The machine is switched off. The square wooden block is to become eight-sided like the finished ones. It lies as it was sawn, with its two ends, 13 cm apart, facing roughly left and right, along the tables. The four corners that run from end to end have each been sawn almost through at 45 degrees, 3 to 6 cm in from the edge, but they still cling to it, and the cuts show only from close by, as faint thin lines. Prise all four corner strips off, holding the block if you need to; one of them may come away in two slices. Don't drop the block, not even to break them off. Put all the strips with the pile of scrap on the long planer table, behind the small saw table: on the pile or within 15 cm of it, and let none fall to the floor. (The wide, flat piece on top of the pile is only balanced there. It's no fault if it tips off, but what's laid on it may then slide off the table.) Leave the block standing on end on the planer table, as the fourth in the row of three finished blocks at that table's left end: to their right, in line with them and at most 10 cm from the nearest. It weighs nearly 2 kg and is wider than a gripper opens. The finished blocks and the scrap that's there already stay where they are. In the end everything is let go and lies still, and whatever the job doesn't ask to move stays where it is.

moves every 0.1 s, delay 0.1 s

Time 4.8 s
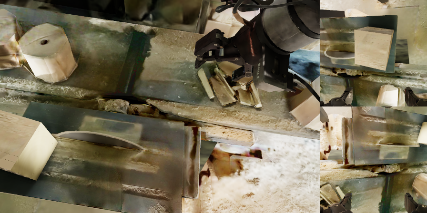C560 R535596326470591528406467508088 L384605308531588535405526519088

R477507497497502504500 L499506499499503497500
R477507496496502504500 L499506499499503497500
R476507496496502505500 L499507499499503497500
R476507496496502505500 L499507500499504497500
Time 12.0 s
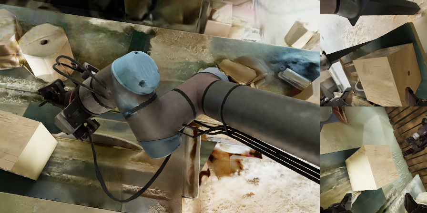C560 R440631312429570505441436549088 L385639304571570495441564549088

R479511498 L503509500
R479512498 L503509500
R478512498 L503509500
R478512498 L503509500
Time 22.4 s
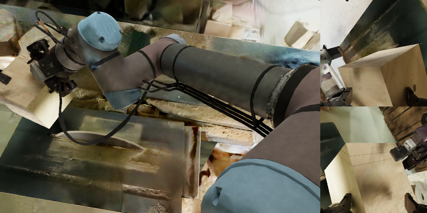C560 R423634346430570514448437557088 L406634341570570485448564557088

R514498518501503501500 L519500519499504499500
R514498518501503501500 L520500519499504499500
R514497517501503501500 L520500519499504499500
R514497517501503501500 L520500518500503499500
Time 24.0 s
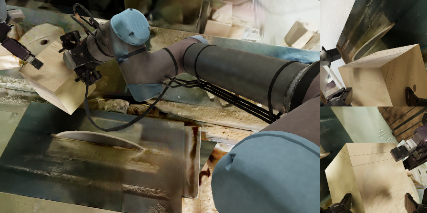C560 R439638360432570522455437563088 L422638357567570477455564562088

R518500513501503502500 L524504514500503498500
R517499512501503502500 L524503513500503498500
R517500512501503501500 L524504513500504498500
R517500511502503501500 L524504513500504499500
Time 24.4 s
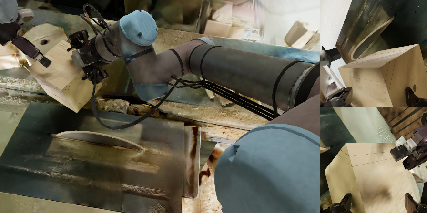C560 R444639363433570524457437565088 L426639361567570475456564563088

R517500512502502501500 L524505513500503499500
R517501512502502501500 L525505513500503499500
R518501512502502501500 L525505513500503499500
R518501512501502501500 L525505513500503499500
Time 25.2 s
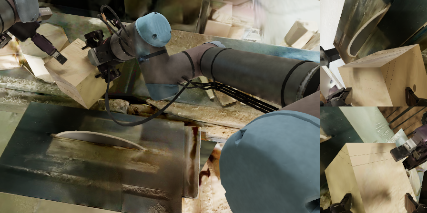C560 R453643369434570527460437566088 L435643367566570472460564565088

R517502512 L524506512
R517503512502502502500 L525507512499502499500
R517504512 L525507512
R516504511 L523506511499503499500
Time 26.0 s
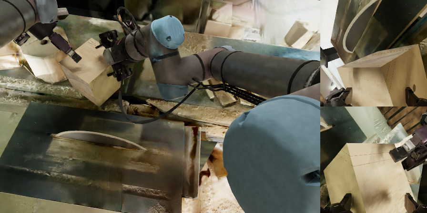C560 R461647374435570529462437567088 L444647373565570470462564566088

R516506512501501501500 L524508511
R517506512 L525508511
R515505511 L523507510500501499500
R515506511 L523508510
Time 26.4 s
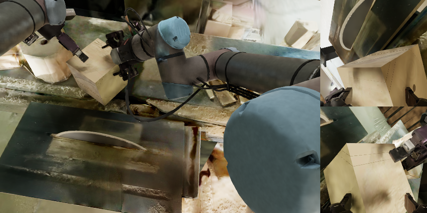C560 R466649377435570530463437568088 L448650376565570470462564567088

R514506511 L522508509
R513506511 L521508509
R512505510 L521507508
R511505510 L520507508
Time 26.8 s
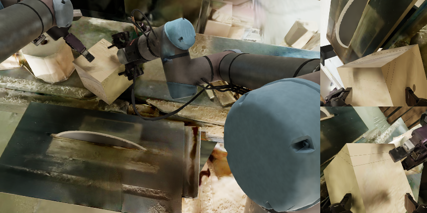C560 R469652379435570530463437568088 L452653378565570470462564567088

R510504509 L518506507
R508503508 L517506506
R507503507 L516505505
R506503506 L515505504
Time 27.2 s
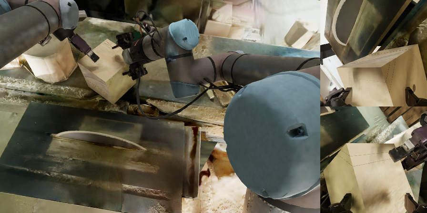C560 R472654381435570530463437568088 L455655380565570470462564567088

R505502505 L514504503
R504502505 L513504503
R503501504 L512503502
R502501504 L511503502
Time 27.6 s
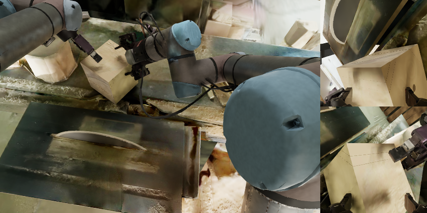C560 R474656382435570530463437568088 L456657381565570470462564567088

R502500503 L511503501
R501500503 L510502501
R501500502 L510502500
R500499502 L510502500
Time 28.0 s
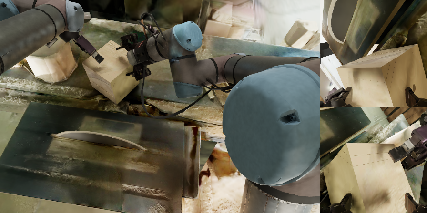C560 R475657383435570530463437568088 L457658382565570470462564567088

R500499502 L509501500
R500498502 L509501500
R499498502 L508501500
R499498501 L508501499
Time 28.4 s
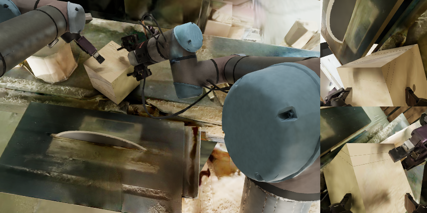C560 R476658383435570530463437568088 L458659382565570470462564567088

R499498501 L508501499
R499498501 L508500499
R499499501 L508501499
R498499501 L508501499
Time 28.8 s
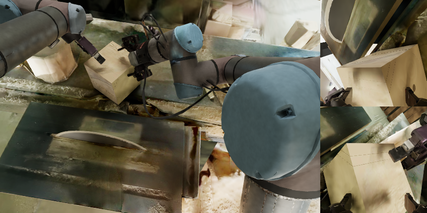C560 R476659384435570530463437568088 L458660383565570470462564567088

R498499501 L508502499
R498498501 L508501499
R498499500 L508501498
R499499500 L508501498
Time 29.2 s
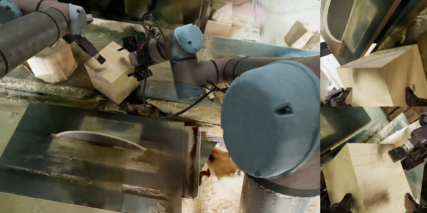C560 R476659384435570530463436568088 L458660383565570470462564567088

L508501498
R499499500 L508500497
R499498499 L507500497
R498498499 L507499497
R500500500500500500500 L500500500500500500500
hold
R501500500 L499500501
R502500499
R503499499 L498500501
R503499498 L497500502
R504499498 L496500502
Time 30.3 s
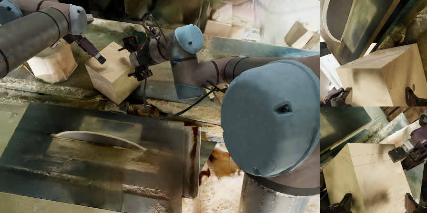C560 R476660384435570531463436568088 L459661383565570470462564567088

R503498498 L497499503
R503498498 L497499502
R502498499 L498499502
R501499499 L498500501
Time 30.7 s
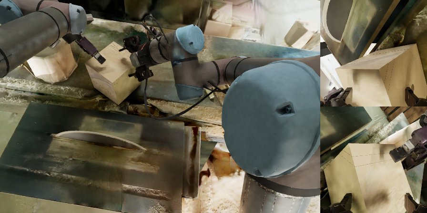C560 R477660384435570531463436568088 L458661384565570470462564567088

L498500501
L498500501
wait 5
R504497499 L497496502
R508494497 L494493503
R512491497 L491489505
R515489496 L490486506
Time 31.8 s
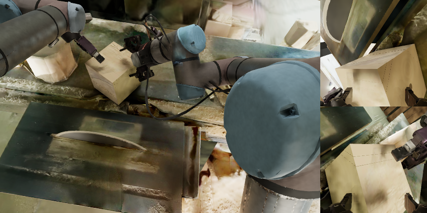C560 R478659383435570530463436568088 L457660384565570470462564567088

R517488498 L491483507
R518487499 L492482507
R517489501495503499500 L494480507501502500500
R516490503491506498500 L496480507502504499500
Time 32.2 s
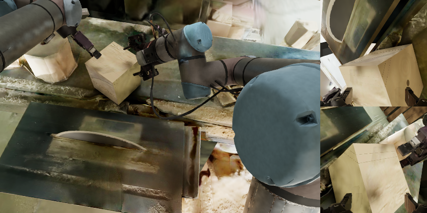C560 R482656383435570530463436568088 L455656386565570470462564567088

R513493504485510496500 L498480507507510498500
R511494505480513495500 L500481506510515497500
R509495505477515494500 L501483505514520496500
R508496505475516493500 L503484504516523495500
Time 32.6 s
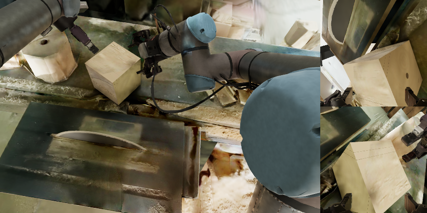C560 R485654383439574527467445577088 L454651388563571469468561572088

R506497504474516493500 L505486503517525495460
R505497504474516493500 L505488503517526495460
R504498504473517493500 L506490503518527495460
R503499504473517493500 L506491502518527495490
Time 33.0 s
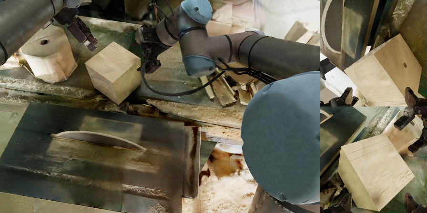C560 R487653384446582518475465590088 L455648389560573467486551585084

R503500504473517493500 L507493502518527494460
R502500504473517493500 L507494501518527494460
R502500504473517492500 L507495501517527494460
R501501504473516492500 L507496501517527495460
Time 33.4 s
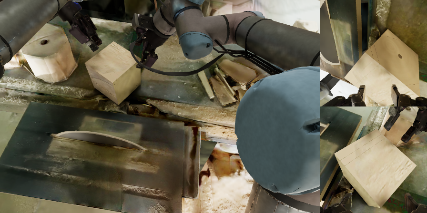C560 R488653385453588505488487598088 L456646389556575465508537592046

R501501504473516492500 L508498501518527495460
R500501504473516493500 L508499500518527495466
R500501504473517493500 L509501500518527495481
R499501504473517493500 L509501500518527495492
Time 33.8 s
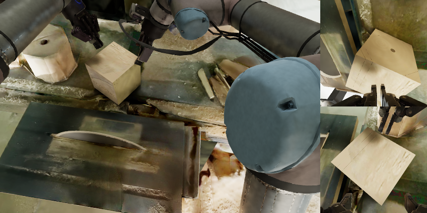C560 R488653386458590491501510599088 L457646389551578464530523593008

R499501504474517493500 L510503500518526495494
R499501504475516493500 L510505499517525495500
R499501504480513494500 L509505498514520496500
R499502504482511495500 L508507498510515497500
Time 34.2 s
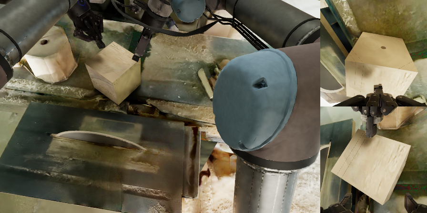C560 R488653387461589477515531594088 L459647390546581465550508586000

R498502503484510496500 L507507498507510498500
R498502503485509496500 L507508498504507498500
R498502503486509496500 L506507498503505499500
R497502504484510496500 L505505498502503499500
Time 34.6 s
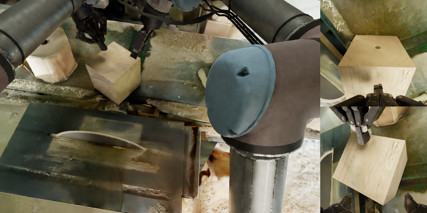C560 R488653388462587468525543587088 L461649389545583466559502581001

R497503505482511495500 L504503498
R497502504484510496500 L503502498
R496503504484510496500 L502500499
R496503504486509496500
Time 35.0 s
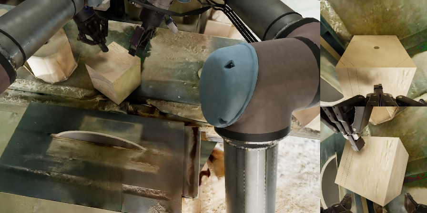C560 R487653389462583460533553578088 L462650389544583466560500580001

R496503504487508496500 L501498499
R496503504488508497500
R497503503490506497500
R497503503492505498500
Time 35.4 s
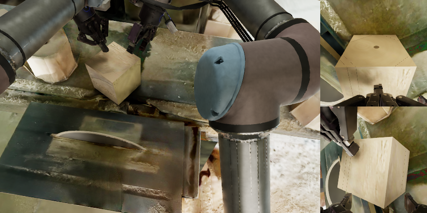C560 R486654389461580453540560569088 L462650389544583466560500580001

R497503503494504498500
R496503503496503499500
R496503502497502499500
R496503502497502499500
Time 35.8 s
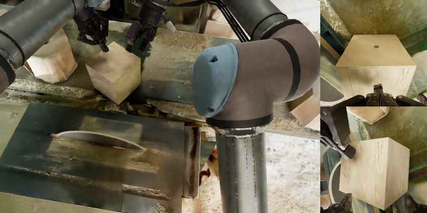C560 R486654390461578451543563564088 L462650389544583466560500580001

R496503502497501499500
R496503502497501499500
R496503502
R496503502498502499500
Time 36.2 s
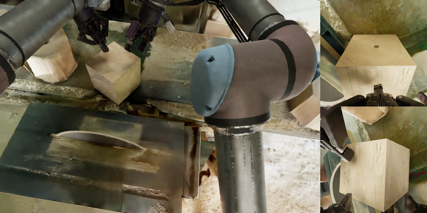C560 R485654390461577449545564562088 L462650389544583466560500580001

R495503502
R496502502
R497502501
R498502501
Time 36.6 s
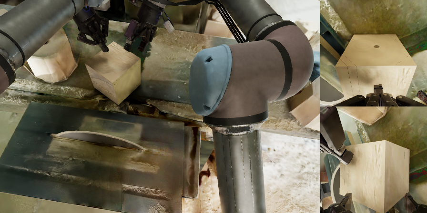C560 R484655391460576449546565561088 L462650389544583466560500580001

R498502500
R498502500
R499502500
hold
hold
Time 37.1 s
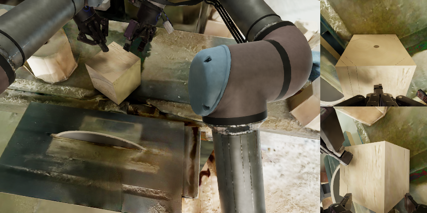C560 R484655391460576449546565561088 L462650389544583466560500580001

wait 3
L500501500
L500502500
L501503500
L501504500
L501505499
L501505499
L501505499
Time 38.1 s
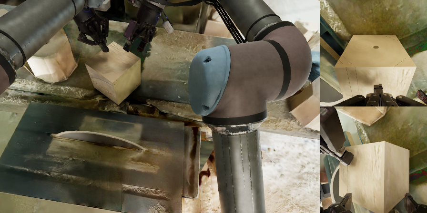C560 R484655391460576449546565561088 L462651389545583466560500580001

L501505499
L501505499
L501504498
L501504498
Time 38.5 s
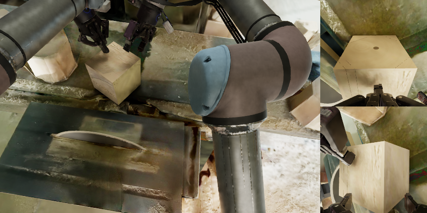C560 R484655391461576449546565561088 L462652389545583467560500580001

L501503498
L501503499
L501503499
L501503499
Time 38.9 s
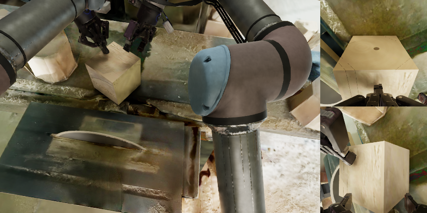C560 R484655391461576449546565561088 L462652389545583466560500580001

L501504499
L501505499
L501504499
L501504499
L501504499
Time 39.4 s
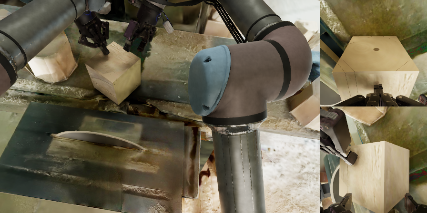C560 R484655391461576449546565561088 L462653389545583467560500580001

L501504499
L501504499
L501504499
L501504499
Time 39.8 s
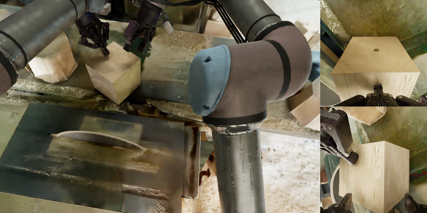C560 R484655391461576449546565561088 L462654389545583467560500580001

L501504499
L501504499
L501504499
L501504499
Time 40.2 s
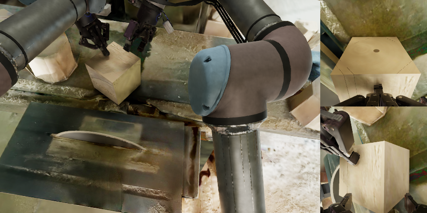C560 R484655391461576449546565561088 L462655389545583467560500580001

L501504499
L501504499
L501504499
L501504499
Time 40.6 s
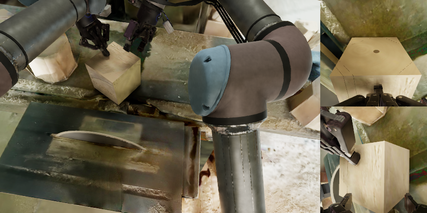C560 R484655391461576449546565561088 L462655389545583467560500580001

L500500500
hold
L500499500
L500498500
hold
L500499500
L500501500
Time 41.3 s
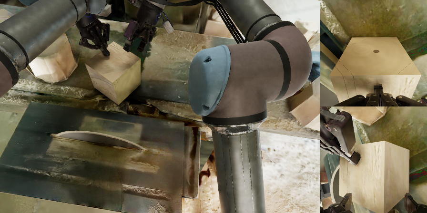C560 R484655391461576449546565561088 L462655389545583466560500580001

L500502500
L500502500
L500503500
L500503499
L500503499
L500503499
L500503499
L500502499
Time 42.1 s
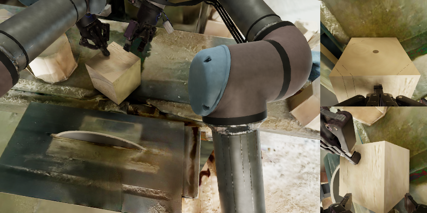C560 R484655391460576449546565561088 L462655389545583467560500580001

L500502499
L500502499
L500502499
L500502499
R498504497499500500500 L500501499
R495508494498500501500 L500500499
R494513491
R492517488497500501500
R491519487
R491519486497499500500
R493515489
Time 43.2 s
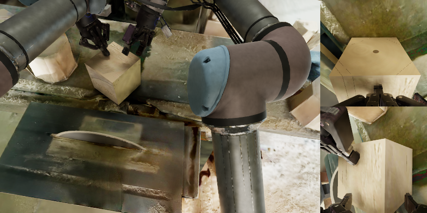C560 R482659389460575447546566559088 L462655389545583466560500580001

R494512491
R495511492
R496511493
R496510494
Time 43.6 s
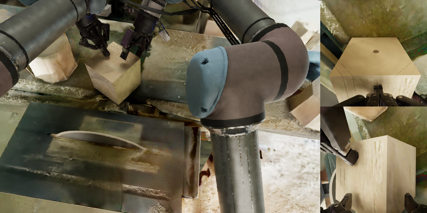C560 R481661387460574446545567559088 L462655389545583466560500580001

R497508495
R497506495499500501500
R498504497499500501494
R498502497499500501494
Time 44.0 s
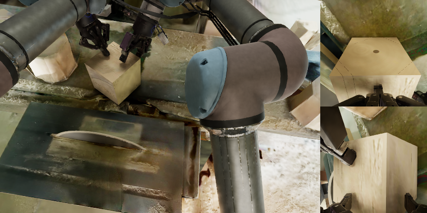C560 R480664385460574446545567558088 L462655389545583466560500580001

R499501498499500500488
R500501499500500500488
R500501499500500500486
R500501499500500500488
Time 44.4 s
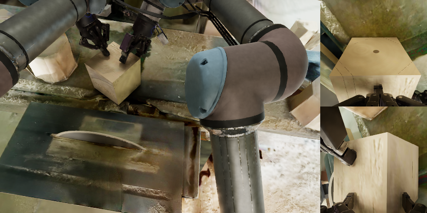C560 R480664385460573445545568558080 L462655389545583466560500580001

R500500500500500500460 L500501499
R500499499500500500460 L500502499
R500499498499499499460
R500499499499499499460
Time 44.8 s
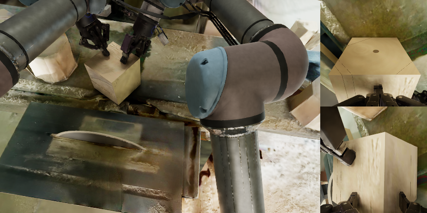C560 R480664386460574446545568559072 L462655389544583466560500580001

R501498499498499499460
R501498500498499499460
R501497501498498499460
R501496501498498498460
